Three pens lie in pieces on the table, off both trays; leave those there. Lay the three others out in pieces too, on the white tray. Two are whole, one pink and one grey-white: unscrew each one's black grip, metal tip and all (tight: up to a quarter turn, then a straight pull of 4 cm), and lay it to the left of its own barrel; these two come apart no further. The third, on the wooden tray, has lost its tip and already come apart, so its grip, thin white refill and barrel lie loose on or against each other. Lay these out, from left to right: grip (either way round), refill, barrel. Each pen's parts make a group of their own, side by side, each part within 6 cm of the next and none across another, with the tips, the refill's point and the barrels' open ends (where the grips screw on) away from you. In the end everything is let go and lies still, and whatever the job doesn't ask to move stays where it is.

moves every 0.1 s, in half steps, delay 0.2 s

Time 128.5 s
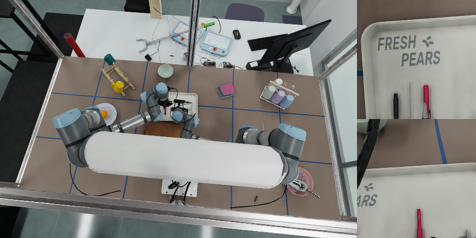C569 R507899426505582557600500491019 L477894425500600500600500492010

R539478491 L550510494
R541482490 L550510494
R543484490 L550510494
R543486490 L550512494
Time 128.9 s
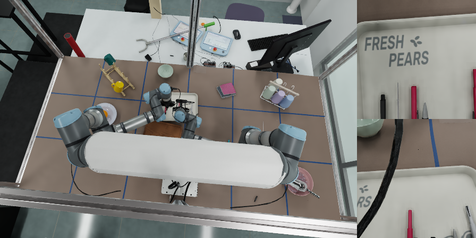C569 R512896425505582557600500491019 L483896425500600500600500492010

R545486490 L548514494
R545488490 L548516494
R543488490 L546518496
R534490493 L536514497
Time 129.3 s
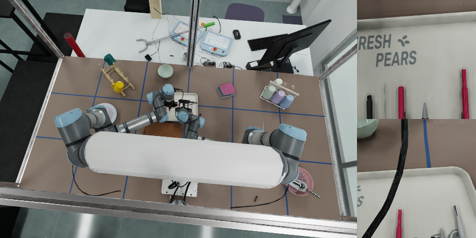C569 R517895424505582557600500491019 L488897424500600500600500492010

R532492493 L534516497
R530492493 L530516495
R528492494 L528516496
R528492494 L526518496
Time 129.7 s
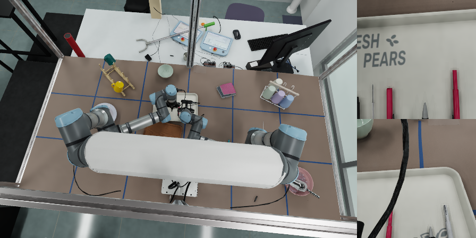C569 R521894422505582557600500491019 L492899424500600500600500492010

R526492494 L522520496
R526492494 L520520496
R522494496 L518520496
R520494496 L514518499
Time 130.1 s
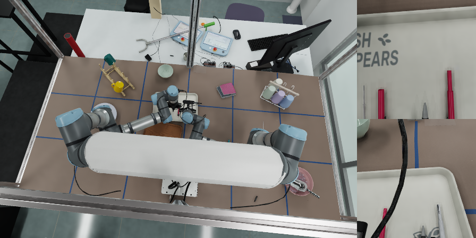C569 R524893422505582557600500491019 L495901424500600500600500492010

R520494496 L512518499
R518494496 L510516499
R516496497 L508516497
R514496497 L508514497
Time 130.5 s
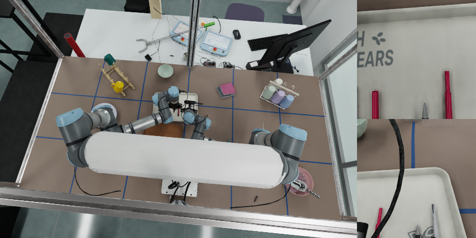C569 R527892421505582557600500491019 L496903424500600500600500492010

R514496499 L506514498
R512496499 L506512498
R510496499 L506510498
R510496499 L506510498
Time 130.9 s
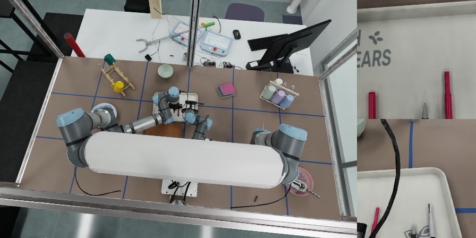C569 R528892420505582557600500491019 L497905424500600500600500492010

R508496499 L504508498
R508496499 L504508500
R508496499 L504508500
R508498499 L504508500
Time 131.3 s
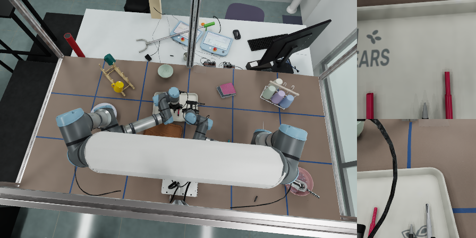C569 R529892420505582557600500491019 L497906423500600500600500492010

R508498499 L504508498
R508498499 L504508498
R508496499 L504508498
R508496499 L504508498
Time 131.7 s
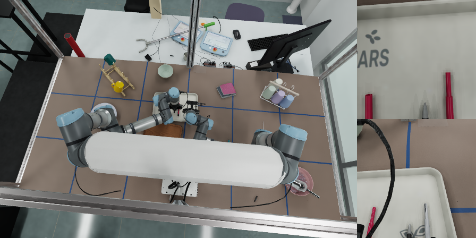C569 R530891420505582557600500491019 L497907424500600500600500492010

R508496499 L504508498
R508498499 L504508498
R506498501 L504506498
R504498502 L504504500
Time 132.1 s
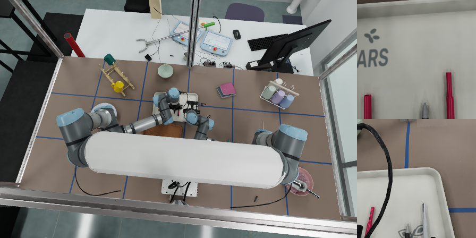C569 R531891420505582557600500491019 L497908423500600500600500492010

L504502500
L504500500
L504500498
hold
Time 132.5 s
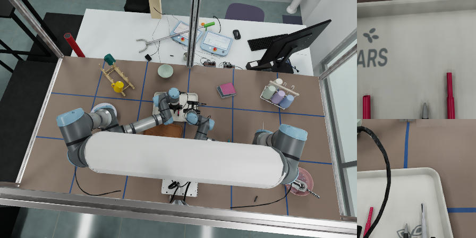C569 R531891420505582557600500491019 L497909424500600500600500492010

hold
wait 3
L500498500500500500514
L500498500500500500511
L500488502500500500511
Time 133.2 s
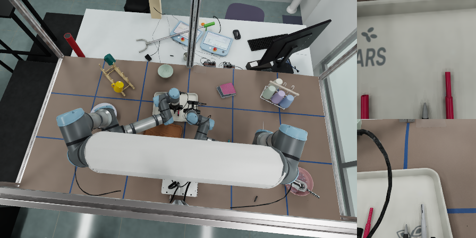C569 R532891420505582557600500491019 L497909423500600500600500491010

L498476502500500500511
L498466500
L496458500
L494456499
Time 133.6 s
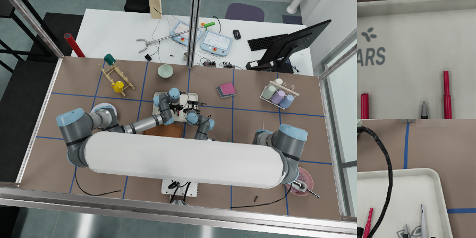C569 R532891420505582557600500491019 L498907423500600500600500491020

L492456497
L491456493
L491456491
L491456487
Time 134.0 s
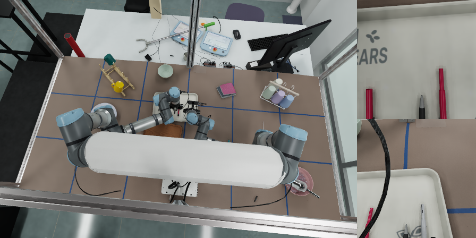C569 R532891420505582557600500491019 L498902422500600500600500491020

L493458485
L493458483
L492458481
L491470487
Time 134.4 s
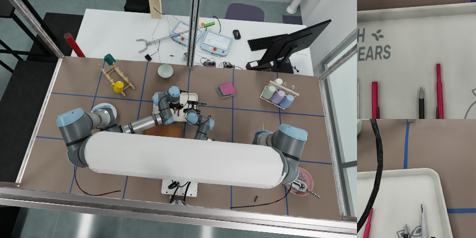C569 R532891420505582557600500491019 L498896420500600500600500491020

L491480491
L492490497
L494496499
L494498501
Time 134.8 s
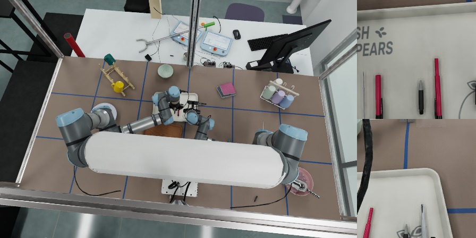C569 R532891420505582557600500491019 L498893418500600500600500491020

L494500502
L494500502
L494500502
L496500502
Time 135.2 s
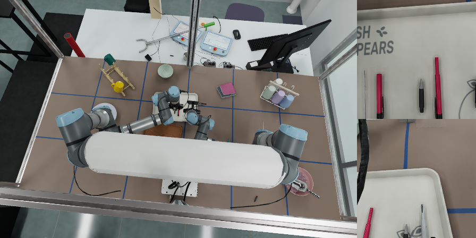C569 R532891420505582557600500491019 L497892418500600500600500491020

hold
hold
hold
hold
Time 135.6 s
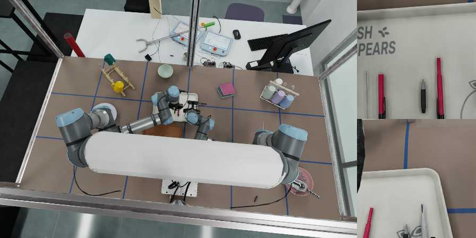C569 R532891420505582557600500491019 L497892418500600500600500492020

hold
hold
hold
hold
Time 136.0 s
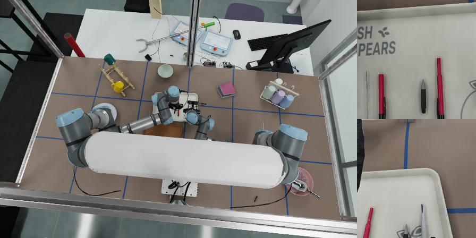C569 R532891420505582557600500491019 L497892418500600500600500492020

hold
hold
hold
hold
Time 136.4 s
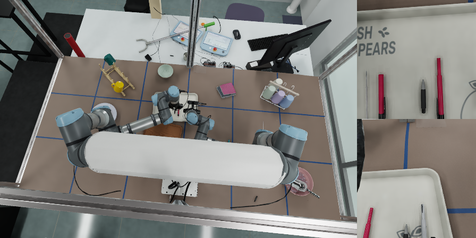C569 R532891420505582557600500491019 L497892418500600500600500491020

hold
hold
hold
hold
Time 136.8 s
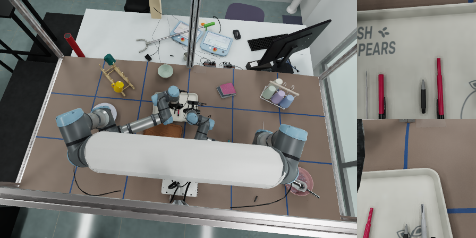C569 R531891420505582557600500491019 L497892418500600500600500491020

done
